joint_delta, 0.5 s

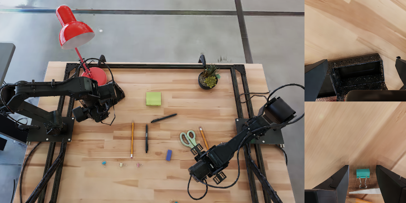R joints 35 101 55 -45 0 -1, -161 -228 12, 1 -1 -100, 81 59 0, 31. L joints 15 76 56 -68 0 75, 57 255 112, 1 -1 -100, -49 87 -1, 79. Camera -304 7 1029, 41 0 -91, 1 -100 0

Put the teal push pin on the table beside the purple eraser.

R502499505492500501494 L500500500500500500501
